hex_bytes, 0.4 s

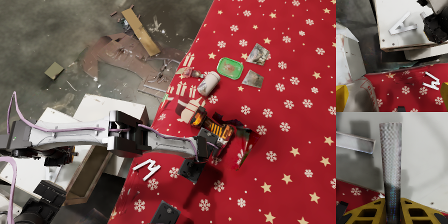R -338 721 120, 3 100 0, 1 0 100, 12. L -304 523 -45, -40 89 23, 48 -1 88, 94. Camera 1180, 0 93 36, 100 0 0

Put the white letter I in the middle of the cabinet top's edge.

7FA76C8ED7FC81FA8EFFF800800800800800800000
